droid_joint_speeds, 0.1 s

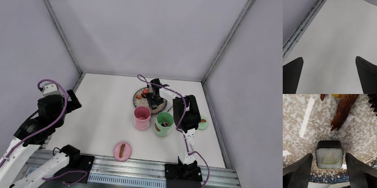R joints 22 122 90 -37 0 -4, 423 -132 39, 33 15 -93, 43 -91 0, 57. L joints -19 36 52 -41 -42 -22, 225 337 297, 85 41 -32, 45 -89 7, 89. Camera -113 -68 834, 62 4 -78, 9 -100 2

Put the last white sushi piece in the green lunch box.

[0.03, -0.03, -0.01, -0.01, 0.03, 0.02, 0.36, 0.00, 0.00, 0.00, 0.00, 0.00, 0.00, 0.00]
